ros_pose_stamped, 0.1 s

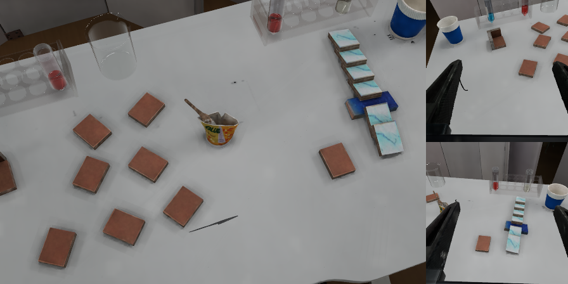R 173 -312 308, 99 10 -12, 10 -99 -1, 89. L 148 319 222, 98 -8 -19, -12 -98 -16, 88. Camera 78 73 741, 42 -14 -90, -32 -95 0
right_pose: {position: {x: 0.1730, y: -0.3117, z: 0.3080}, orientation: {x: -0.747, y: -0.035, z: -0.662, w: 0.039}}
right_gripper: {position: 0.0886}
left_pose: {position: {x: 0.1479, y: 0.3193, z: 0.2220}, orientation: {x: -0.766, y: 0.095, z: -0.635, w: 0.024}}
left_gripper: {position: 0.0882}

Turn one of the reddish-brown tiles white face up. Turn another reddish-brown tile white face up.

right_pose: {position: {x: 0.2006, y: -0.3030, z: 0.3205}, orientation: {x: -0.762, y: -0.042, z: -0.645, w: 0.047}}
right_gripper: {position: 0.0830}
left_pose: {position: {x: 0.1597, y: 0.3164, z: 0.2274}, orientation: {x: -0.776, y: 0.106, z: -0.622, w: 0.019}}
left_gripper: {position: 0.0869}
